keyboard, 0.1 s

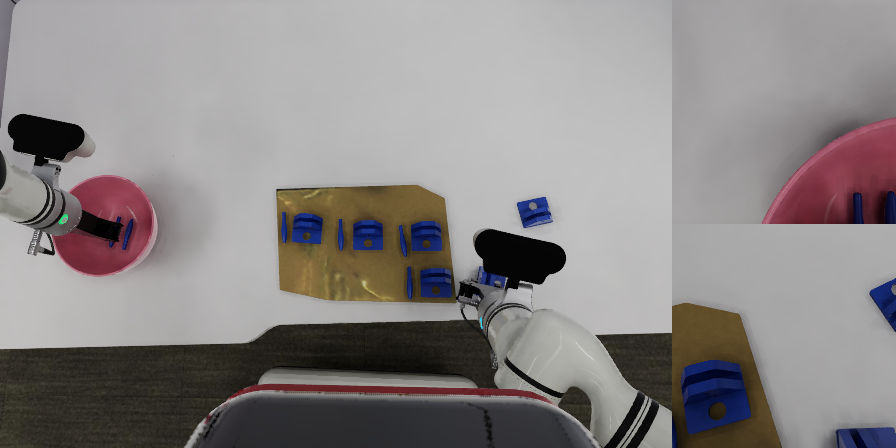R 173 838 79, 7 95 30, 97 0 -23, 28. L -389 829 164, 0 100 0, 98 0 -21, 8. Camera 861, -5 98 21, 100 5 0

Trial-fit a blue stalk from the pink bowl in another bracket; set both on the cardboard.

R> s1 z2
